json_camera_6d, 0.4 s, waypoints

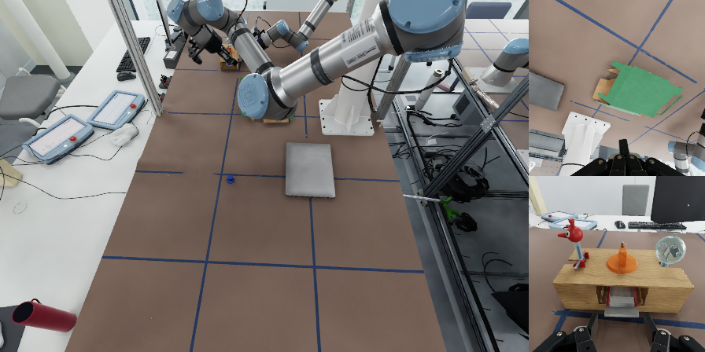R -132 -757 1737, -80 35 48, -1 -81 58, 66. L -128 -488 1169, 55 25 80, -43 -73 53, 0. Camera 1013, -1 -58 -82
{"right": {"position": [-0.132, -0.757, 1.737], "rotation": [-0.596, -0.462, -0.657, -0.011, -0.813, 0.582], "gripper": 0.066}, "left": {"position": [-0.128, -0.488, 1.169], "rotation": [-0.713, 0.633, 0.301, -0.429, -0.734, 0.526], "gripper": 0.000}}

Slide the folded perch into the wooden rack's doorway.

{"right": {"position": [-0.130, -0.759, 1.735], "rotation": [-0.593, -0.460, -0.661, -0.011, -0.816, 0.578], "gripper": 0.026}, "left": {"position": [-0.128, -0.487, 1.169], "rotation": [-0.714, 0.632, 0.301, -0.429, -0.735, 0.525], "gripper": 0.000}}
